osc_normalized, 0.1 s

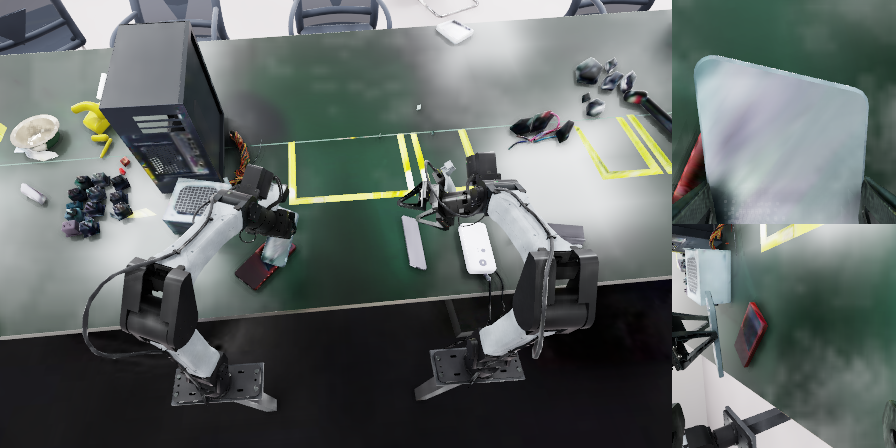R 343 -185 181, 27 79 -56, -1 -58 -82, 97. L 352 149 120, 29 -28 -92, -31 -93 19, 69. Camera -127 23 946, 50 -2 -86, -7 -100 -2

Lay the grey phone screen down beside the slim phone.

[0.013, 0.041, 0.007, 0.078, -0.036, 0.005, -1.00, 0.012, -0.085, 0.029, -0.167, 0.019, -0.011, 0.44]
